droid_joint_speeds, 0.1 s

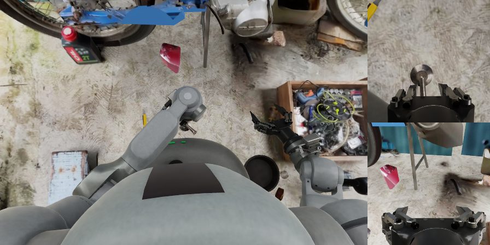R joints -106 77 55 115 10 -15 -33, 308 -322 234, 79 24 -56, 28 -96 -3, 97. L joints 53 -90 11 -80 -97 6 -83, 298 -57 66, -2 -8 -100, 68 -73 4, 42. Camera 120 10 1000, 18 -5 -98, -3 -100 4

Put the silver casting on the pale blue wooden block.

[0.00, 0.00, 0.00, 0.00, 0.00, 0.00, 0.00, 0.00, -0.04, -0.08, 0.09, 0.26, -0.08, -0.10, 0.05, 0.57]
